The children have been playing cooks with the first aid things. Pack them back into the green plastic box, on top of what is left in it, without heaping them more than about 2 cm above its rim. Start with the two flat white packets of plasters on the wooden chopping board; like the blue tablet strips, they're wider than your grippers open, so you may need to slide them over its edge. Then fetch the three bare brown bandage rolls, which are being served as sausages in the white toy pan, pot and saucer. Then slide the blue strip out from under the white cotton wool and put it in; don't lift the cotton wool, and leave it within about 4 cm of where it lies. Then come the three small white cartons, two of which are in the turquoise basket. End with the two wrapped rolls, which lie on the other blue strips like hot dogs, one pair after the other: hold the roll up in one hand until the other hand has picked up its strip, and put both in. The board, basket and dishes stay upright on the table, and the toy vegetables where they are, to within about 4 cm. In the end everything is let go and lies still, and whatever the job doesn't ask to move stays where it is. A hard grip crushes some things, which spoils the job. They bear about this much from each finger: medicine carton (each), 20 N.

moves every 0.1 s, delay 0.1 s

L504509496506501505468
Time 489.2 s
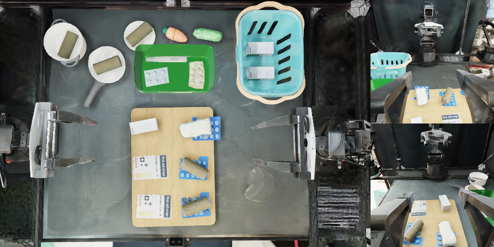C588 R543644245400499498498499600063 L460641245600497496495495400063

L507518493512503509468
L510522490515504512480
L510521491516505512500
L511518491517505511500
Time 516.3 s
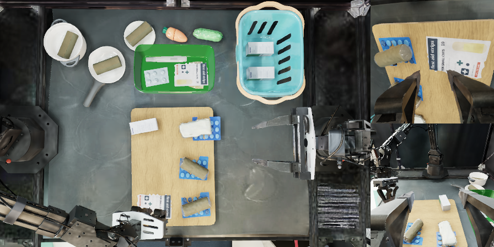C588 R543644245400499498498499600063 L487698195539592498408539506038

hold
hold
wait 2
L514506499500500500463
L528512498500501500463
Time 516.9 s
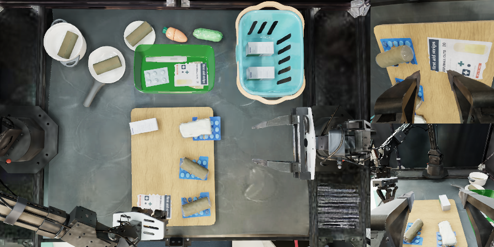C588 R543644245400499498498499600063 L488699194540592498408540506024

L525509500500500500477
L523516503
L521524502
L515524503
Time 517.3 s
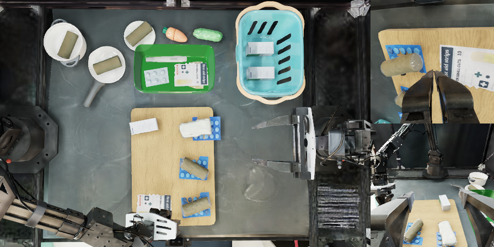C588 R543644245400499498498499600063 L496705192539592497408539506000

L508517504
L504512504
L502512504
L501513505
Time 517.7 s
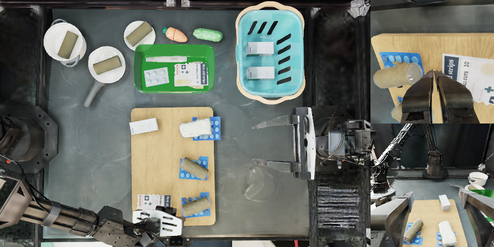C588 R543644245400499498498499600063 L498710192540592497409540507000

L500513505
L494510506
L488510508
L482511509
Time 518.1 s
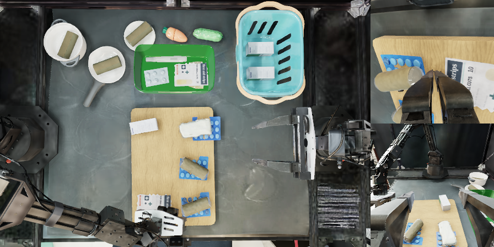C588 R543644245400499498498499600063 L499711192542591496410543506000

L479510509502500503500
L477509508502500503500
L475510508502500503500
L475510507502500504500
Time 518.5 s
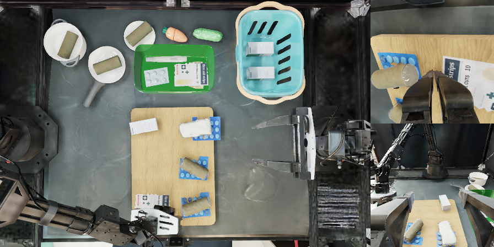C588 R543644245400499498498499600063 L495711192543590495410544506000

L475509506502500504500
L475509507502499504500
L474509507502499503500
L474509507502500503500
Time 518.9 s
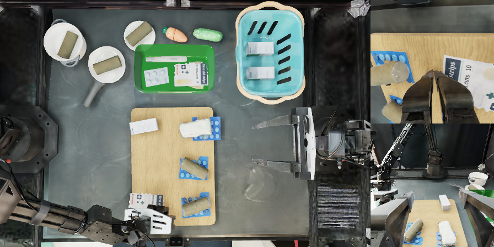C588 R543644245400499498498499600063 L491711193543590496410543506000

L475509506502500503500
L482496506502500504500
L489482506502500504500
L478482507501500497500
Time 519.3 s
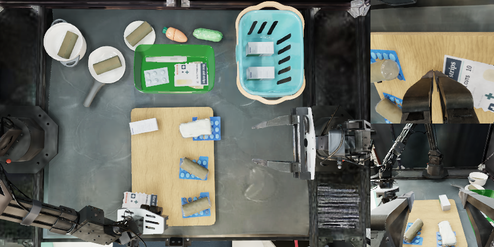C588 R543644245400499498498499600063 L485711194540592498408540507000

L469483505499499490500
L463490503499501488500
L460496503501503487500
L460499506502503487500
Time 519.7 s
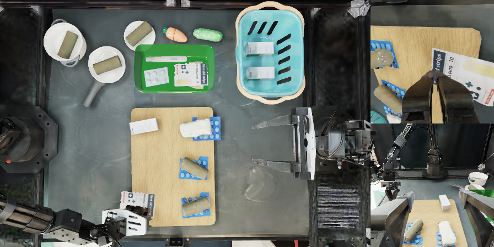C588 R543644245400499498498499600063 L475707194552586497414552502000

L462501506502503488500
L469501506502504490500
L475501508503503492500
L479501509503502493500
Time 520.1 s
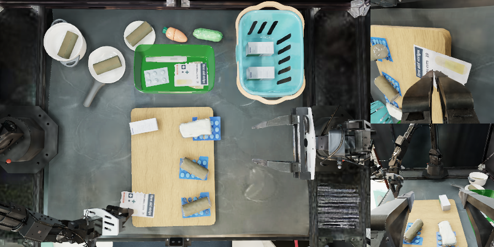C588 R543644245400499498498499600063 L464707193562578495422562504000

L481502508503501494500
L485501508502501495500
L487501508502500496500
L489501509502500497500
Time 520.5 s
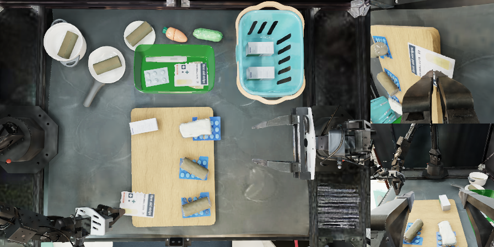C588 R543644245400499498498499600063 L459707193567574495426567504000

L489502509502500497500
L490502509502500497500
L490502508502500497500
L493501508502500498500
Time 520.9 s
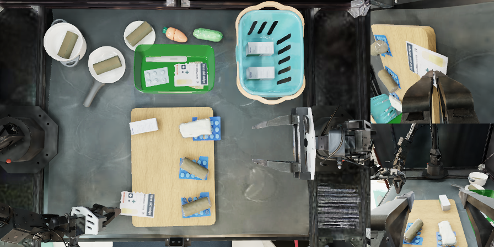C588 R543644245400499498498499600063 L456707194569572495428570505000

L496501509
L498502509
L498502509
L498502509
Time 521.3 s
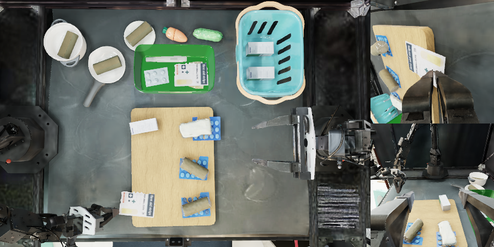C588 R543644245400499498498499600063 L456707194570571495429570505000

L498502509
L499501507
L499500504
L500500502
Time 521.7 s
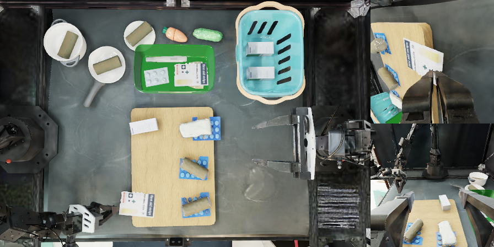C588 R543644245400499498498499600063 L455708195570571496429570506000

hold
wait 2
L497507503500502500533
L494514505500504500533
L495514505501504500524
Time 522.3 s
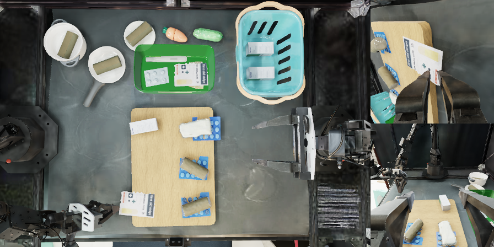C588 R543644245400499498498499600063 L454709196571571494430571506028

L502513504502504501505
L507511504501503501500
L508510505
L508508503
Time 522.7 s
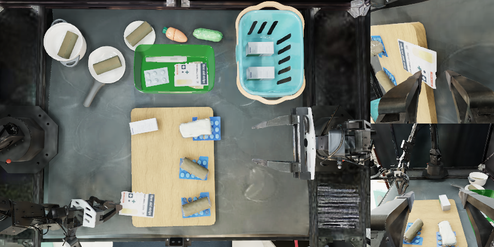C588 R543644245400499498498499600063 L456712197570571492430571509033

L507506501
L508504500
L510502498
L511501497
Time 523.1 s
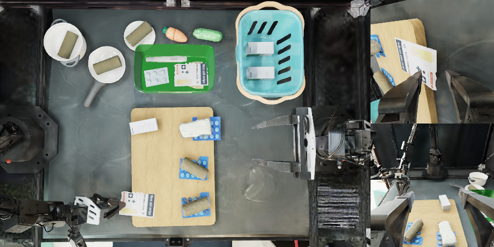C588 R543644245400499498498499600063 L457713198570571492429570510033

L510501496
L507501497
L504500497
L504500497
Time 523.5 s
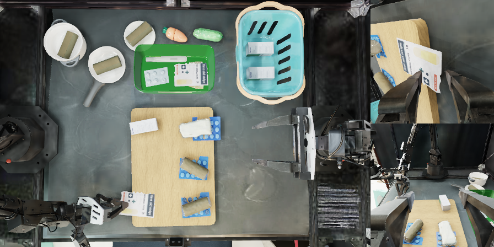C588 R543644245400499498498499600063 L459713198570571492429570509033

L504500497
L504500497
L502501499
hold
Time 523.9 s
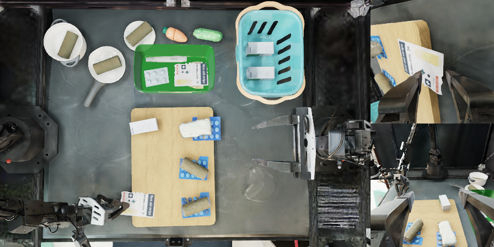C588 R543644245400499498498499600063 L460713198570571492429570510033

hold
hold
hold
L500499499500500500467
L500500500500500500467
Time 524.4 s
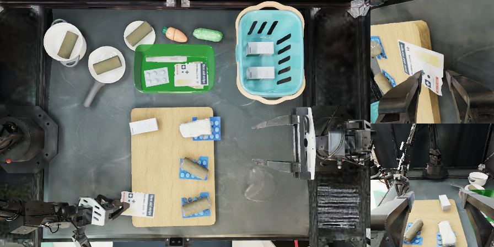C588 R543644245400499498498499600063 L460713197570571492429570510019

L500500500500500500481
L499500501500500500491
L499501501500500500491
L499501501500500500491
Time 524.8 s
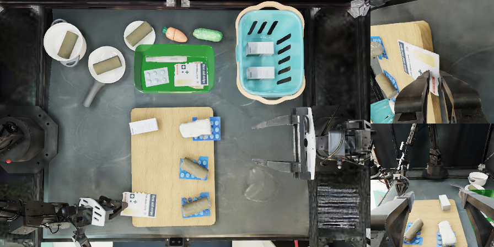C588 R543644245400499498498499600063 L460713197570571492430570510010

L500493500
L501485501
L502475500
L504469499499499500492
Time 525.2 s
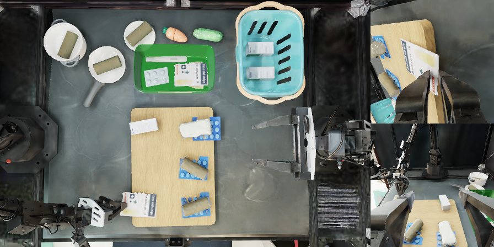C588 R543644245400499498498499600063 L460709198570571493430570512007

L505462498499499500494
L507456498
L507454498497498500500
L508454498497498500500
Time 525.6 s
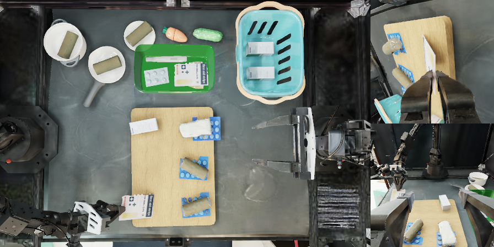C588 R543644245400499498498499600063 L462696197569572493429569513001

L506468498497498499500
L504483498497499499500
L502492498
L503493497
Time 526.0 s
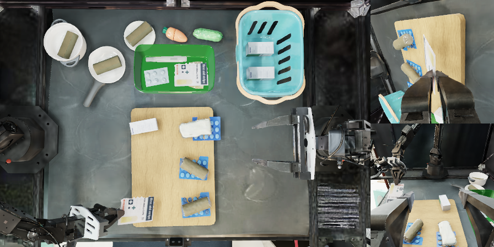C588 R543644245400499498498499600063 L463690198569572493429569511001

L503494497
L503493497
L502495497
L501496499
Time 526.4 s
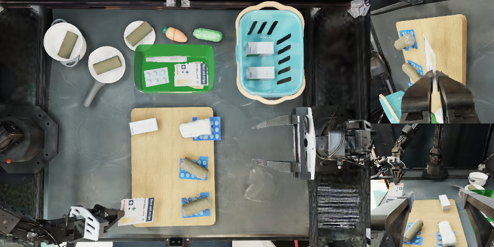C588 R543644245400499498498499600063 L463689197569572492429570510001

L501498499
hold
hold
hold
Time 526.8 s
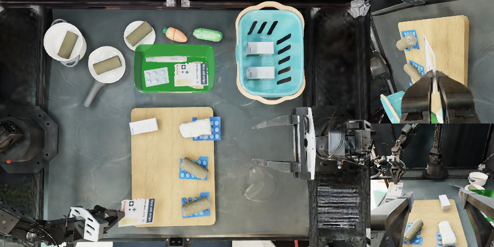C588 R543644245400499498498499600063 L463688197570571492429570510001

hold
L504493513500499501500
L509485526
L513484535499498502500
L514487538499497502500
L513491538499497503500
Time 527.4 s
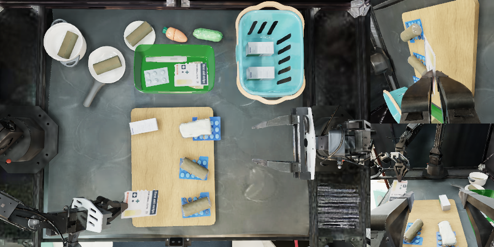C588 R543644245400499498498499600063 L468682207569572493429569511001

L507496525499498503500
L507496525498498502500
L509495527
L513492535498498502500
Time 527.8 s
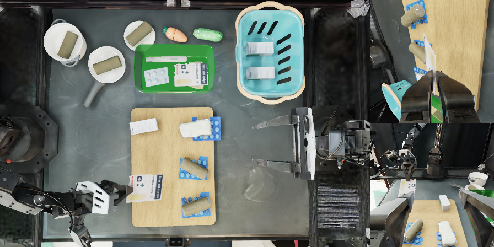C588 R543644245400499498498499600063 L471679218568573494428568511001

L509497526498498503500
L510495524497498502500
L511493525498499502500
L514491534498497502500
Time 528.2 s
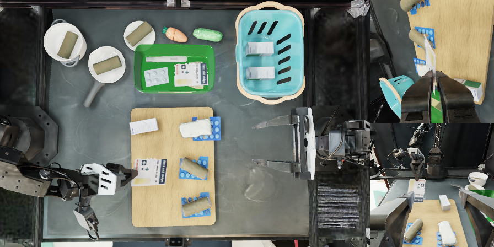C588 R543644245400499498498499600063 L475677228566575494426566511001

L510493524498497501500
L510494524497497501500
L512492526498499502500
L514492536498498502500
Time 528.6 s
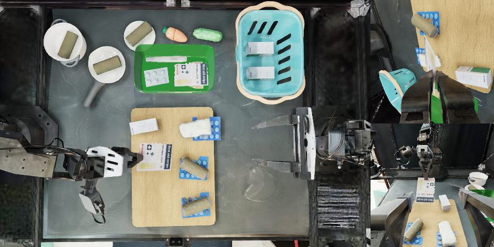C588 R543644245400499498498499600063 L479674239566575495425566510001

L510497525497497502500
L510497523497498502500
L513496525498499503500
L515494534498498503500
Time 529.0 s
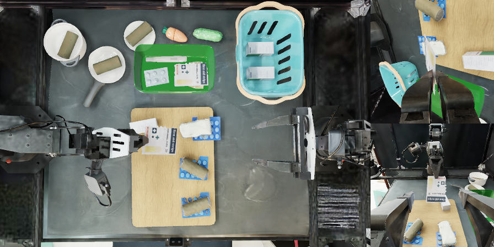C588 R543644245400499498498499600063 L483671249565576495424565509001

L511497524498498502500
L511497523498498502500
L513496526498499503500
L515494535498499503500
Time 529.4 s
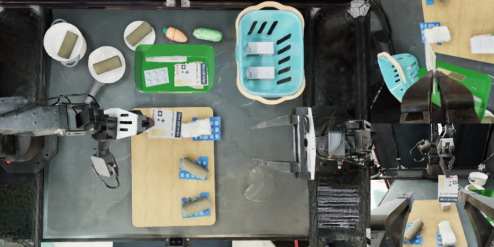C588 R543644245400499498498499600063 L486668260563578496423563508001

L511497525498498502500
L511497524498498502500
L514495525
L515494534498499502500
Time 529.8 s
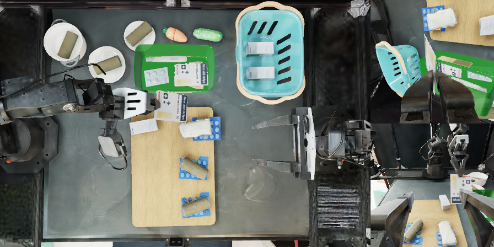C588 R543644245400499498498499600063 L490665270562579497422562507001

L511496525498498502500
L511497524498499502500
L514495526
L515494534498499502500
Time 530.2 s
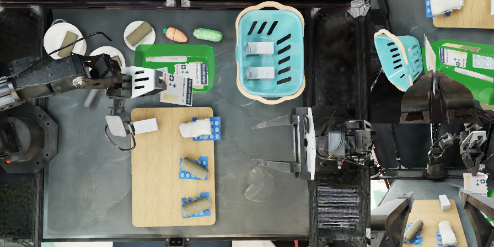C588 R543644245400499498498499600063 L494663281560580497421560507001

L511497525498498502500
L511508522
L513517523499500502500
L513522528498499503500
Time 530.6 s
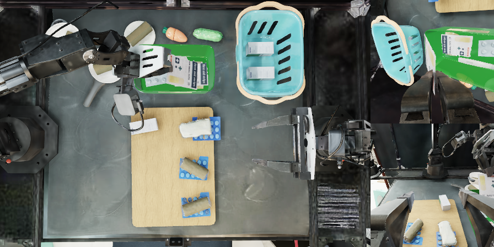C588 R543644245400499498498499600063 L498664291559581498419559506001

L509529520498498502500
L506536509
L504543501498499502500
L501534497498499502500
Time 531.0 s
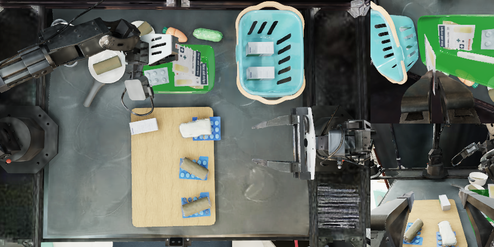C588 R543644245400499498498499600063 L501674298558582499418557504001

L503534495498499502500
L506534494
L507536493498500502500
L505527491498501502500
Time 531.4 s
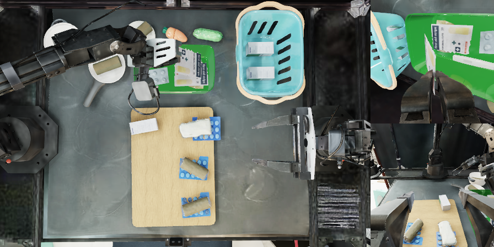C588 R543644245400499498498499600063 L502683299557582501418557503001

L506523491
L507520491
L507519491
L508515491
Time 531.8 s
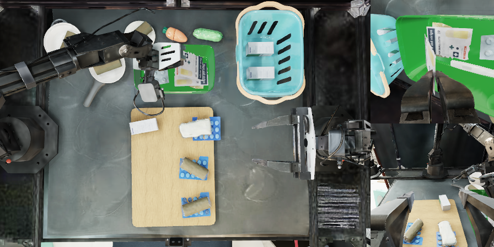C588 R543644245400499498498499600063 L504690299556583500417556503001

L508511492
L507509493
L507506493
L505506493
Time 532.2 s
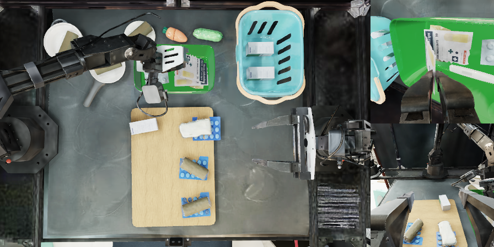C588 R543644245400499498498499600063 L505693298555584500417555502001

L504507493
L503506493
L502506492
L501505492
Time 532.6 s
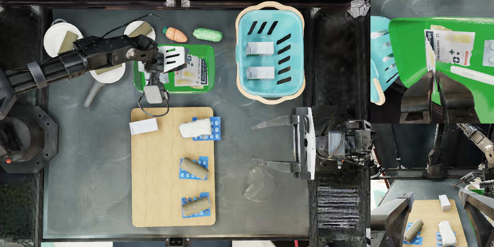C588 R543644245400499498498499600063 L506694299556583500417556503001

L501504492
L501504492
L500504492
L500503494
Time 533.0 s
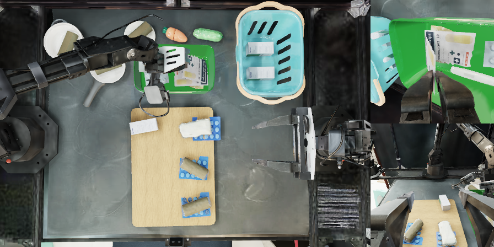C588 R543644245400499498498499600063 L507694298556583499417556503001

L499503496
L499503497
L499502499
hold
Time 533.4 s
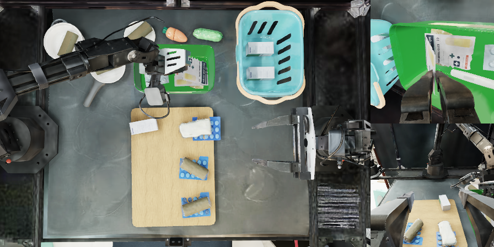C588 R543644245400499498498499600063 L507695297556583499417556503001

hold
hold
hold
L500508500500500506538
L499516500500500511538
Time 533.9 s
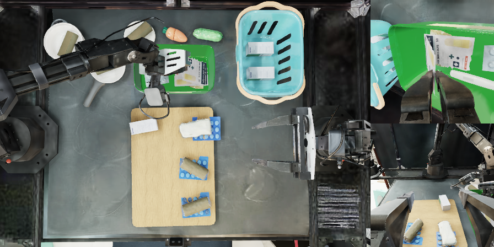C588 R543644245400499498498499600063 L506696297554584498416554502011

L498519500500500512527
L497517502501500510508
L496517503502500509500
L496517503502500508500
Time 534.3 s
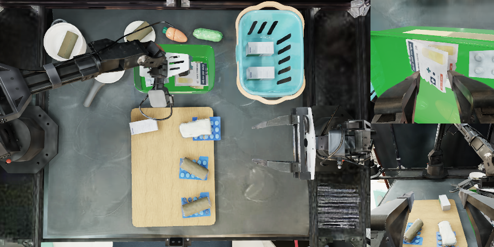C588 R543644245400499498498499600063 L503704296540592498408540502038

L492508502501501506500
L488499502501500503500
L486482502
L485466504500497500500
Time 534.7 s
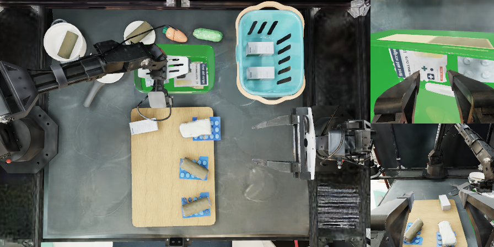C588 R543644245400499498498499600063 L500707295534594497406534503038

L490456504499490500500
L492457505498483501500
L495461506498480501500
L497462506499479500500
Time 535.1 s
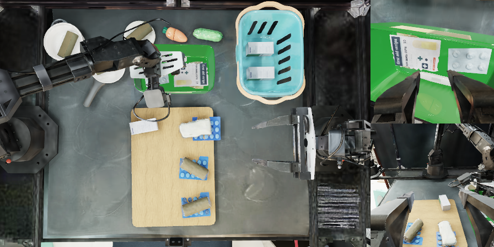C588 R543644245400499498498499600063 L496697296530595499406530485038

L495467505499479500500
L493470504499480500500
L489473506499480500500
L487475506498480500500
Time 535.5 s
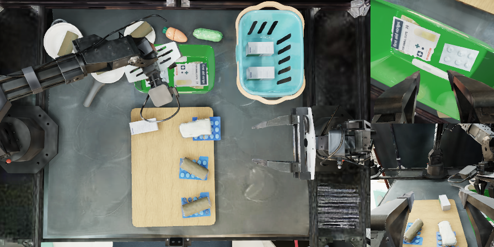C588 R543644245400499498498499600063 L492690296526596503412525459038

L483479506498479501500
L479483507498479501500
L475488508498479502500
L471492509497478502500
